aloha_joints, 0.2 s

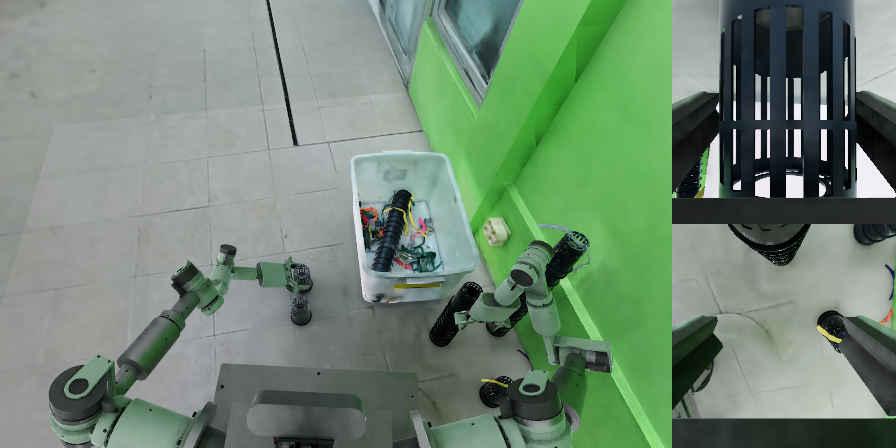R joints 132 -51 -85 -113 74 143 50, 332 -447 348, 0 1 -100, 0 -100 -1, 75. L joints 18 95 127 -30 51 67 -57, 613 78 68, 26 -82 -51, 95 30 -1, 75. Camera -100 -26 1482, 56 0 -83, 4 -100 3
[0.307, 1.664, 2.220, -0.532, 0.885, 1.178, -0.996, 1.00, 2.303, -0.882, -1.482, -1.981, 1.299, 2.502, 0.880, 1.00]

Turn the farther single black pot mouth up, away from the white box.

[0.307, 1.664, 2.220, -0.532, 0.885, 1.178, -0.996, 0.94, 2.303, -0.882, -1.482, -1.981, 1.299, 2.502, 0.880, 1.00]
